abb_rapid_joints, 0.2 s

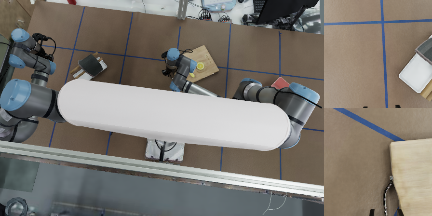R joints 30 -33 70 -86 110 41, 476 22 47, 0 0 -100, 46 -89 0, 38. L joints -92 -75 -106 -90 -136 3, 387 827 236, 2 0 -100, -5 -100 0, 46. Camera -185 29 1581, 25 2 -97, 12 -99 1
T_ROB_R: MoveAbsJ [29.6,-33.4,70.0,-86.0,109.8,40.7], vmax, fine, tool0;
T_ROB_R: g_MoveTo 38.0;
T_ROB_L: MoveAbsJ [-91.7,-75.4,-106.0,-89.6,-135.7,2.8], vmax, fine, tool0;
T_ROB_L: g_MoveTo 45.5;

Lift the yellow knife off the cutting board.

T_ROB_R: MoveAbsJ [29.9,-33.4,70.9,-87.2,109.9,40.5], vmax, fine, tool0;
T_ROB_R: g_MoveTo 66.2;
T_ROB_L: g_MoveTo 45.8;
